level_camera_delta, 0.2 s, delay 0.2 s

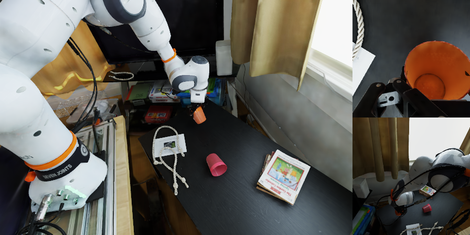R -4 676 723, -13 99 11, 80 4 60, 73. Camera 771, -12 68 72, 98 18 0

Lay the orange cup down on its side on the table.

R516512449464499472460
